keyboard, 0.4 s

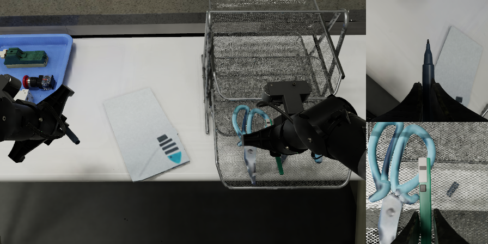R 173 559 338, -2 90 43, 100 0 5, 10. L -251 535 363, 9 86 50, 61 -44 66, 11. Camera 703, -1 82 57, 100 2 0

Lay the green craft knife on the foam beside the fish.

R> a97 r32 w13 i1 q9 j2 x10 L> x11
